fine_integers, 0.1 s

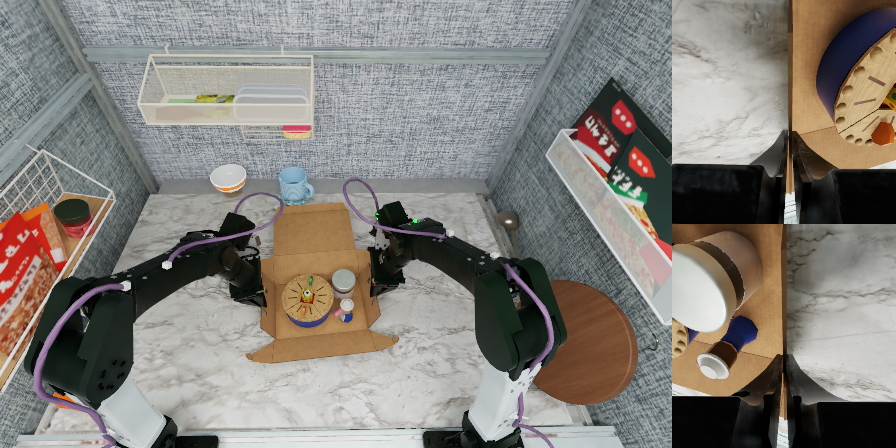R 334 -129 69, 17 31 -94, 10 -95 -29, 3. L 308 147 70, 20 -28 -94, 9 -95 31, 3. Camera -76 -17 806, 65 -2 -76, -2 -100 1
33400,-12874,6946,-28227,-1084,-2634,338,30761,14685,7024,28219,1762,2636,321

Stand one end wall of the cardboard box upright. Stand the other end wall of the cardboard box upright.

33312,-11969,6913,-29925,-1188,-2557,0,30871,13386,7372,30070,1762,2715,0
